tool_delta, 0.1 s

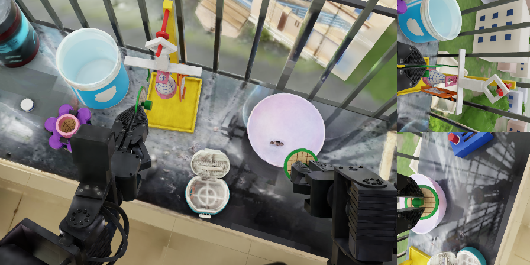R 184 748 160, -7 89 45, -100 -7 -3, 15. L -105 710 244, 16 51 85, 99 -3 -17, 3. Camera 891, 0 96 29, 100 0 0

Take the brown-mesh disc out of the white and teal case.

R523495502501516493485 L500500500500500500497
